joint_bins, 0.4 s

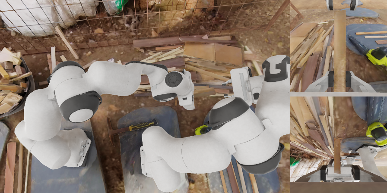R joints -65 30 14 -101 20 78 71, 358 -560 260, -14 85 -51, -99 -16 0, 47. L joints -33 39 -30 -107 21 168 54, 337 -397 208, 8 -49 -87, -99 -16 0, 20. Camera 80 -170 1098, 22 3 -97, 12 -99 0

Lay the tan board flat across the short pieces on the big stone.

128 128 128 128 128 128 128 158 128 128 128 128 128 128 128 0
